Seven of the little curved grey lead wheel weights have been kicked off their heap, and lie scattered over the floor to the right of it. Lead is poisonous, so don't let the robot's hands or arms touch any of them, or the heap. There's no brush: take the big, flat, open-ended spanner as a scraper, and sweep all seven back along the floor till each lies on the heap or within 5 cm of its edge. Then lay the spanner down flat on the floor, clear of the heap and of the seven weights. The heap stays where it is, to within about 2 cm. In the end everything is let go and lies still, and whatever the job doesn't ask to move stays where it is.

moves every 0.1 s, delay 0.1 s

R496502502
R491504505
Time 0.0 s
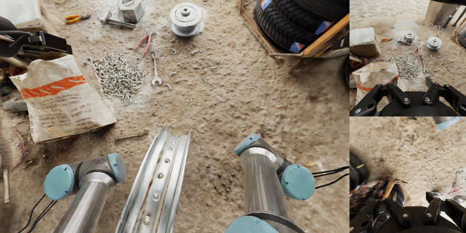C574 R614579320502586550400504497087 L413579319501587549600498501088

R480510511
R470515517
R454523526498500500500
R441529533
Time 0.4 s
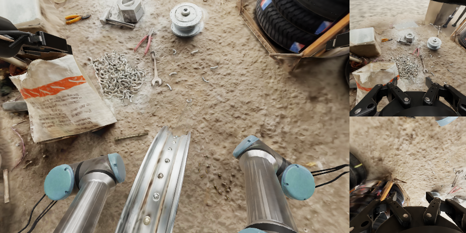C574 R609581322502587550400504497087 L413579319501587549600498501088

R427536540496499500500
R416541545495498500500
R409545549493498500500
R404547550492498500500
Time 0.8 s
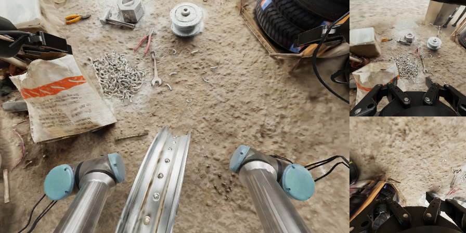C574 R592590332501588547400503496087 L413579319501587549600498501088

R402549551490498500500
R401548552489497500500
R401549552488497500493
R401550551488497500493
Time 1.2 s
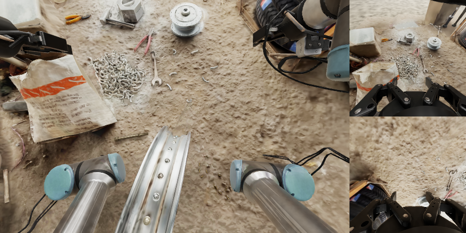C574 R569601344500592539400503494087 L413579319501587549600498501088

R401551551487496500488
R402551551487496500488
R402552551486496500489
R403553550486496500489
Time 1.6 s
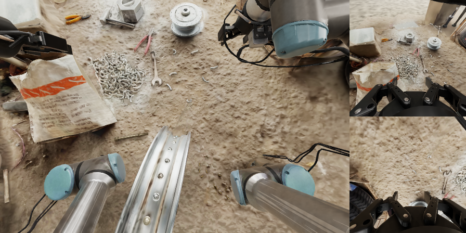C574 R545613357499596529400502491076 L413579319501587549600498501088

R403554550486497500489
R404555550486497500490
R404556550486497500489
R405557549487497500490
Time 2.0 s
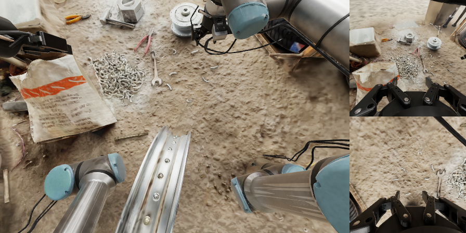C574 R523626369498598517401501488065 L413579319501587549600498501088

R405558549488497500489
R406559549489497500489
R407561548490497500490
R407563548491498500491
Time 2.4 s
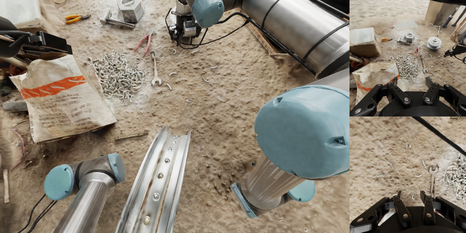C574 R500639381498600507401499485054 L413579319501587549600498501088

R412563545493498500495
R416563543494499500500
R425560538496499500500
R433557534
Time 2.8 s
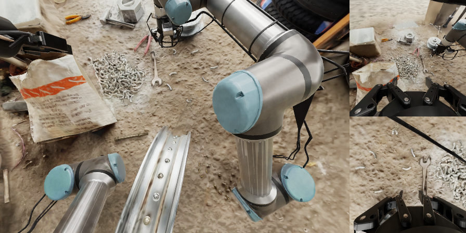C574 R479654392498600502401498484050 L413579319501587549600498501088

R444553528
R452549524
R462544518
R469540515
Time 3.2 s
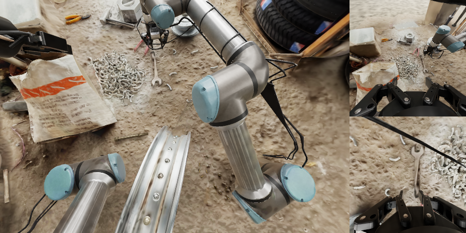C574 R466666399498600501401498484050 L413579319501587549600498501088

R477535510
R483532507
R489526504
R493522502
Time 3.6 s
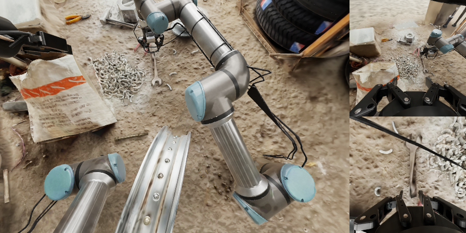C574 R461674402498600501401498484050 L413579319501587549600498501088

R496515501
R497510501
R498506500
R498504500
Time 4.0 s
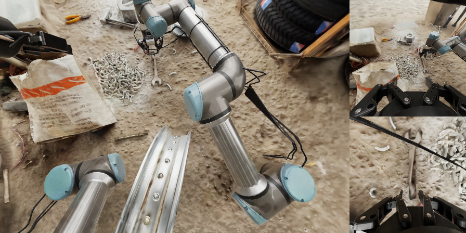C574 R460677402498600500401498484050 L413579319501587549600498501088

R499502500
R499502500
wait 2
R498502500
R498503500
R497503500
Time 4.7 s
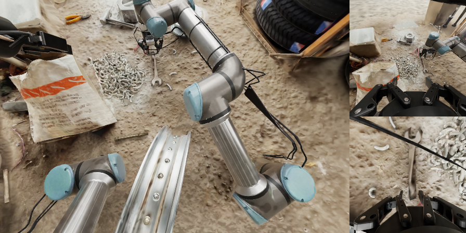C574 R460678402498600500401498484050 L413579319501587549600498501088

R497504500
R497504500500499500500
R497504500
R497504500
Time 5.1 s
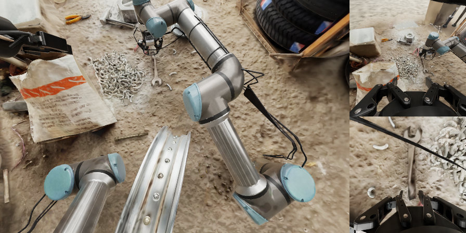C574 R459679402498600501401498483050 L413579319501587549600498501088

R497504499
R497504499
R497504499500499500500
R497504500
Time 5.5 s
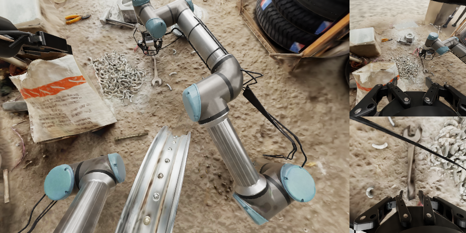C574 R458679402498600501401498483050 L413579319501587549600498501088

R498504500
R497504500501498500500
R498504500
R497504500
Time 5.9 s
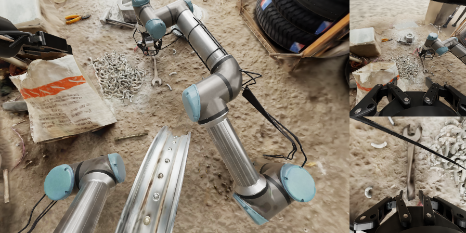C574 R458680402498600501402498482050 L413579319501587549600498501088

R498504500
R498503500
R499504500
R499505500
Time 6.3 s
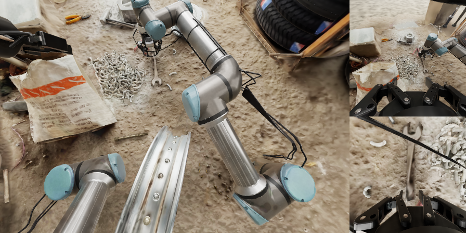C574 R457681403498600501402498481050 L413579319501587549600498501088

R499505500
R499506499
R499505499
R500504499
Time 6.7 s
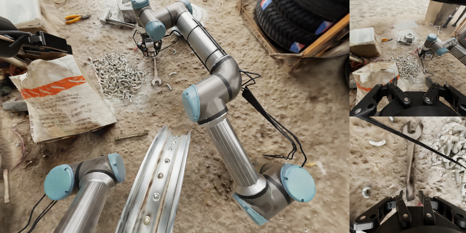C574 R457682403498600502402498481050 L413579319501587549600498501088

R500505499
R500505499
R500504500
R500504500
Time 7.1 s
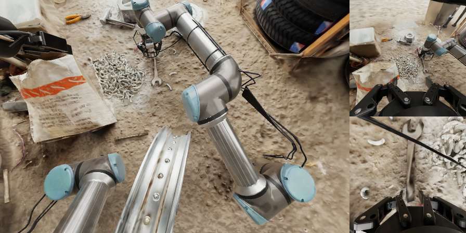C574 R457683402498600501402498481050 L413579319501587549600498501088

R500504500
R500504500
R500504500
R500504500
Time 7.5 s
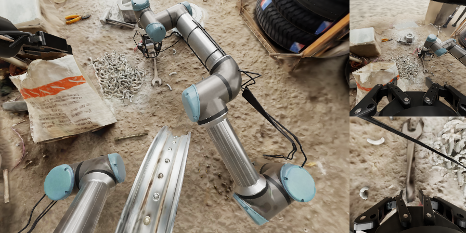C574 R457683403498600502402498481050 L413579319501587549600498501088

R500505499
R500505499
R500505499
R500504499
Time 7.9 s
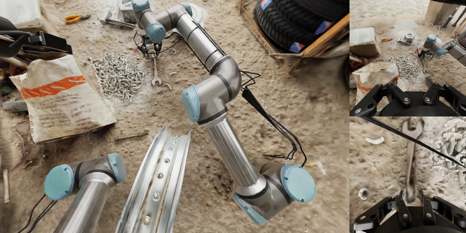C574 R457684403498600502402498481050 L413579319501587549600498501088

R500504500
R500504500
R500504500
R500503500
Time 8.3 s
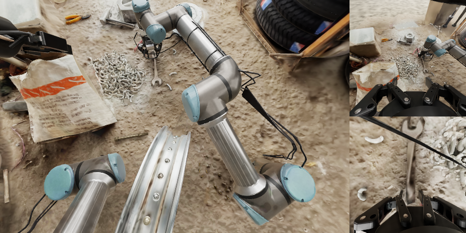C574 R457685403498600502402498481050 L413579319501587549600498501088

R500503499
R500504499
R500500500
hold
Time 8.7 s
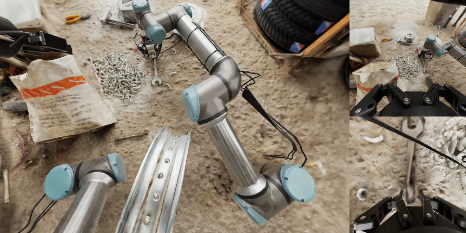C574 R457685403498600502402498481050 L413579319501587549600498501088

R500499500
R500498499
R501497499
R501497499
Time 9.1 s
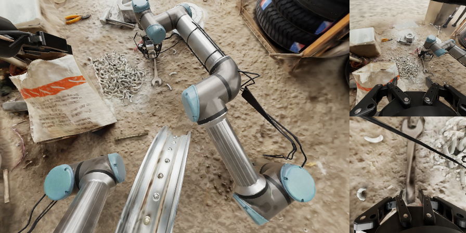C574 R457685403498600502402498481050 L413579319501587549600498501088

R500498499
R501497499
R501497498
R501497499500500500491
R501496499500500500491
R500496500500500500480
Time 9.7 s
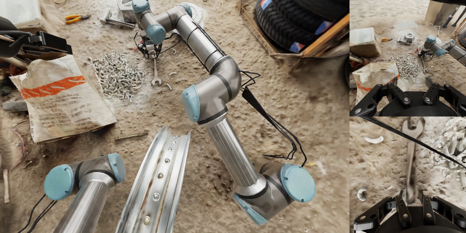C574 R457685402498600501402498481050 L413579319501587549600498501088

R500496500500500500480
R501497500500500500460
R500497500500500500460
R501493500500500500465
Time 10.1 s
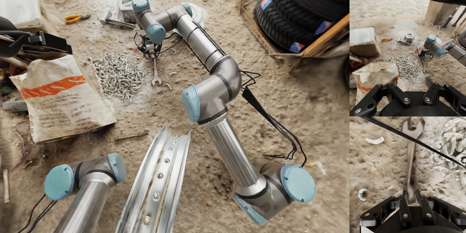C574 R457685402498600501402498481035 L413579319501587549600498501088

R501489500500500500465
R505477502500497500465
R508466505501494500490
R515464512502479500490
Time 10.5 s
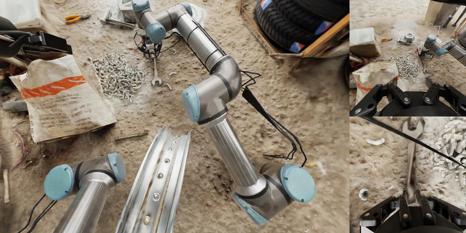C574 R458683402498600501402499480035 L413579319501587549600498501088

R522466518503464499490
R526475522505449499490
R529482525505438498490
R530488526506432498490
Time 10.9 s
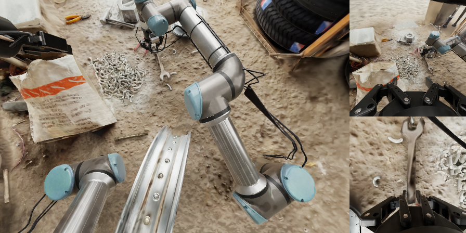C574 R463676406498600503413500450035 L413579319501587549600498501088

R530493526506429498490
R529495526506430498490
R529495526506431498490
R529496526505438498490
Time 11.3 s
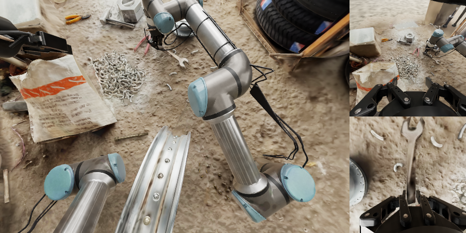C574 R470675412497600506455504411035 L413579319501587549600498501088

R529496526505445499490
R527503524504459499490
R524509522503471500490
R518514516502483500490
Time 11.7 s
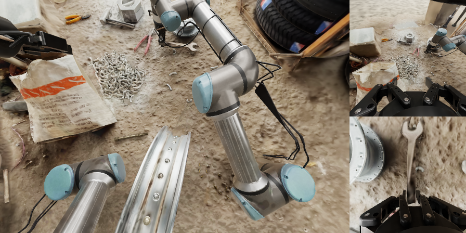C574 R476676418495600508496508400035 L413579319501587549600498501088

R513518512501490500490
R508519507500495500490
R505518504
R503513502
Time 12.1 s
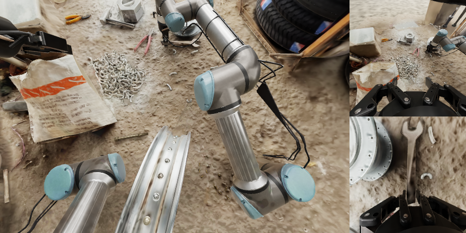C574 R479680421494599508505509400035 L413579319501587549600498501088

R501508501
R501504500
R501502500
hold
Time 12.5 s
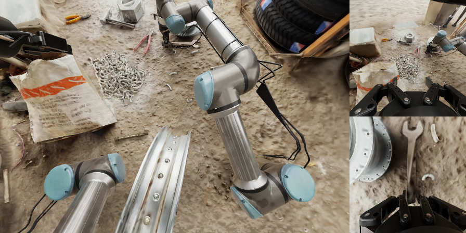C574 R479681421494599508505508400035 L413579319501587549600498501088

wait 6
R496500498
R493501496501498500490
R484502490501496500490
R476502484501494499490
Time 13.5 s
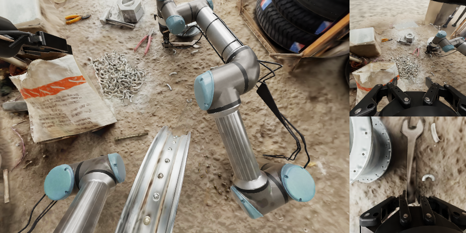C574 R479682421494600508505508400035 L413579319501587549600498501088

R470501479500492499490
R467500475500492500490
R466500473500493500490
R466500471500494501490
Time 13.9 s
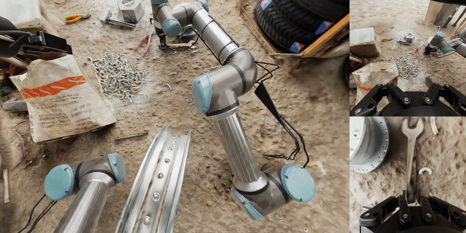C574 R472683416494600508512508401035 L413579319501587549600498501088

R468499470500498501490
R470498470500500502490
R474498471500505502490
R478498472500508502490
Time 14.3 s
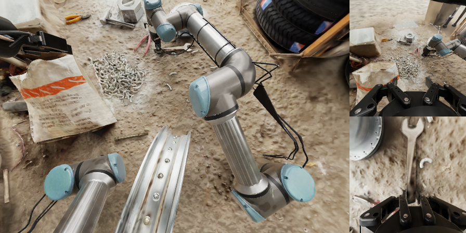C574 R465683409493599507513508401035 L413579319501587549600498501088

R482498474500511502490
R485498475499513502490
R488498476499514502490
R490498477499516502490
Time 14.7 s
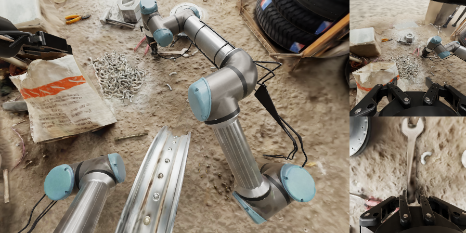C574 R461683403492599508504508400035 L413579319501587549600498501088

R492498478500517502490
R494498479500518502490
R496498480500518502490
R497498481500519501490
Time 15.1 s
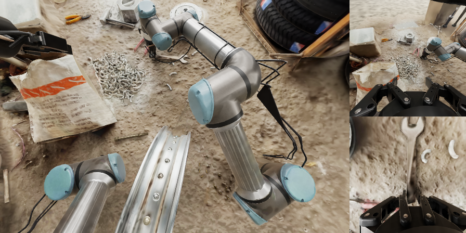C574 R460683398492599508489507401035 L413579319501587549600498501088

R498498482500519501490
R498498482500520501490
R499498482501520501490
R500498482501521501490
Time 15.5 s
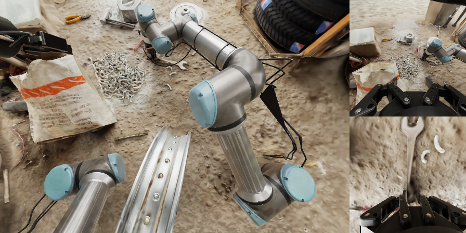C574 R460683393492599510474507404035 L413579319501587549600498501088

R501498482501522501490
R502499482501522501490
R502499482501523501490
R503499482501524501490
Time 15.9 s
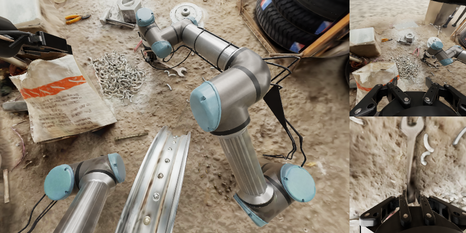C574 R460683389493599512456508410034 L413579319501587549600498501088

R503499482501526501490
R504498482502528500490
R504498482502531500490
R505498482502532501490
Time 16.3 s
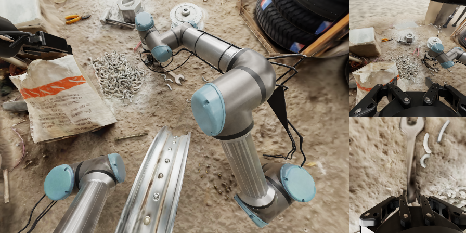C574 R462683385496599514438508422034 L413579319501587549600498501088

R504497482502535501490
R504497482502537501490
R503497483501539501490
R503497483501541501490
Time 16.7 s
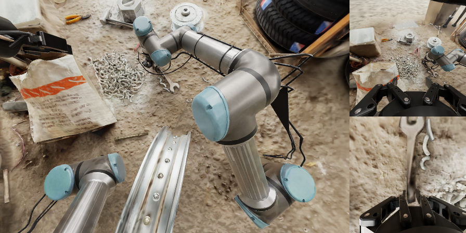C574 R463682381500599516418509444034 L413579319501587549600498501088

R502497483501543500490
R502498483501545500490
R501498483501545500490
R501498483501545500490
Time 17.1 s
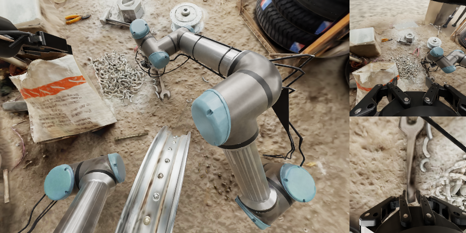C574 R464682377505599515403509477034 L413579319501587549600498501088

R499497485501541500490
R499497485501538500490
R498497487501532500490
R498498488501527500490
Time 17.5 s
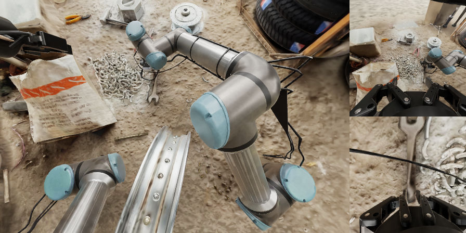C574 R464682374510599513401509510034 L413579319501587549600498501088

R498498491500521500490
R498499493500516500490
R498499495500511500490
R498500497500506500490
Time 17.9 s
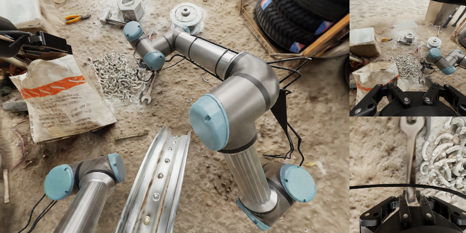C574 R464681372512599512404509527034 L413579319501587549600498501088

R499500498500503500490
hold
hold
hold
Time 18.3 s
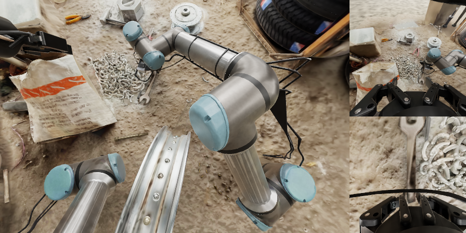C574 R464681372512599511405509530034 L413579319501587549600498501088

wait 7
R503497500
R506492499
R515484503500498500490
R525475507500495500490
R533475521501480500490
R538479532501465500490
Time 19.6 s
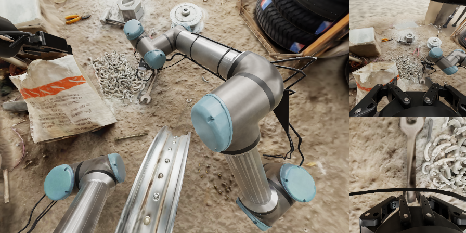C574 R468678372513599511404509527034 L413579319501587549600498501088

R537486540501449501490
R536491544501437501490
R533494544501430501490
R530496543501426501490
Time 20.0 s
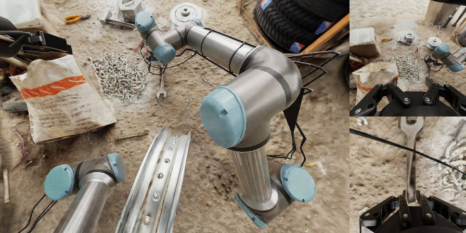C574 R476675381506599516402508484034 L413579319501587549600498501088

R529496541501424501490
R527497540502423501490
R528497540502422501490
R528497540502421501490
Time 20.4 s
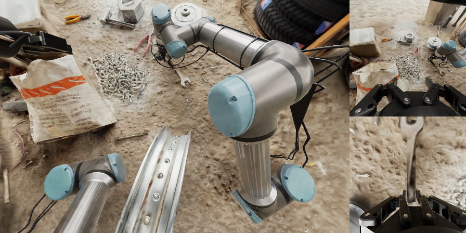C574 R482675391495599516429508430034 L413579319501587549600498501088

R529497542502422501490
R530498544501423501490
R532500544501432501490
R532500545501440501490
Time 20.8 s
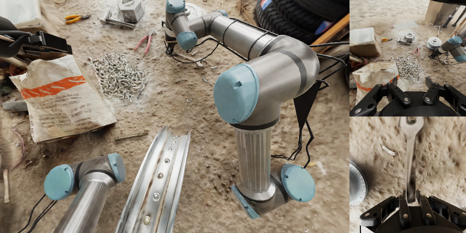C574 R489675400486598510484508402034 L413579319501587549600498501088

R531504542501456501490
R528509539501469501490
R522514530500482501490
R517519522500490501490
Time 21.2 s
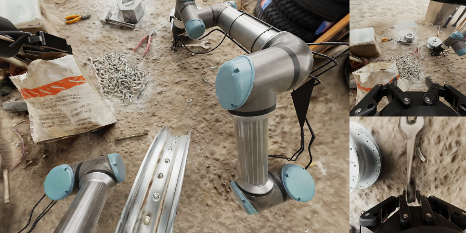C574 R495676410482598505519509402034 L413579319501587549600498501088

R511519514500495500490
R507517509
R504513500500498500490
R503508494500497500490
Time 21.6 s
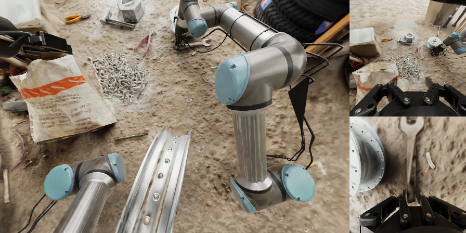C574 R498680413482598504523508403034 L413579319501587549600498501088

R505505480500494500490
R507504468500492499490
R510500459501491500490
R512499452501491500490
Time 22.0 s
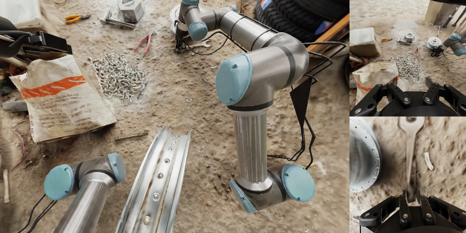C574 R499682408482598503528508404034 L413579319501587549600498501088

R514498450501493500490
R516497450500495501490
R517496451
R517496453500500501490
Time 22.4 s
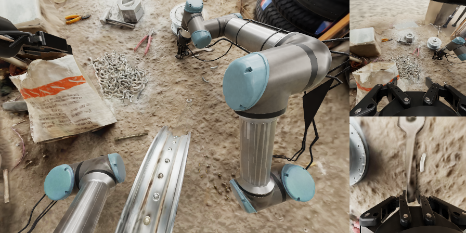C574 R502682396482598502533508406034 L413579319501587549600498501088

R518496455500504501490
R517496455500507501490
R515496456500512502490
R514496456500515502490
